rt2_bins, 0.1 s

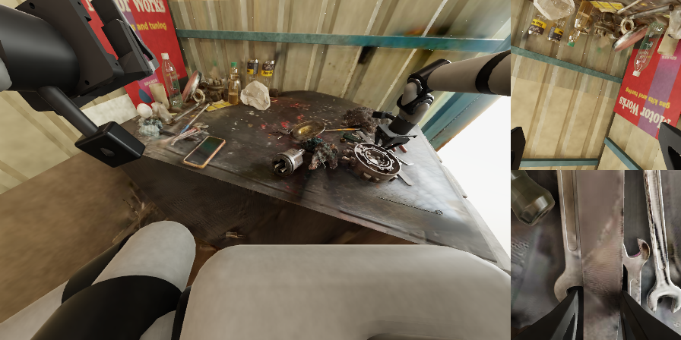R 525 -413 17, 12 1 -99, 10 -99 0, 29. L 317 245 315, 94 -2 -34, -10 94 -32, 89. Base. Camera 64 59 373, 70 0 -71, 0 -100 0

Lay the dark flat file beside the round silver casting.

0 119 120 141 127 128 136 255 128 128 128 128 128 128 3 128 128 128
